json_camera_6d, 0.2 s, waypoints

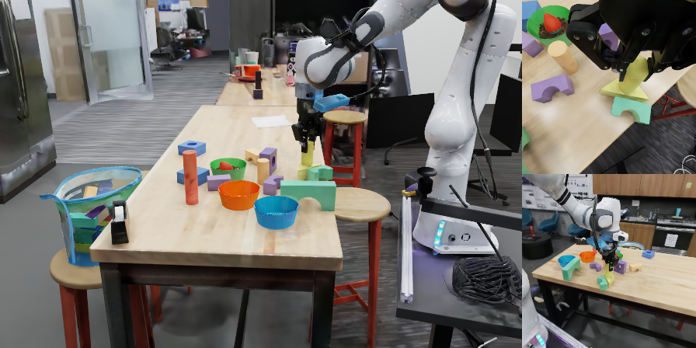R 151 -84 1513, 2 93 36, 69 -27 67, 32. Camera 569, 0 -93 -36
{"arm": {"position": [0.151, -0.084, 1.513], "rotation": [-0.721, -0.237, 0.651, 0.693, -0.268, 0.670], "gripper": 0.032}}

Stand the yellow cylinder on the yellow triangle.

{"arm": {"position": [0.150, -0.079, 1.515], "rotation": [-0.721, -0.252, 0.645, 0.693, -0.262, 0.672], "gripper": 0.056}}
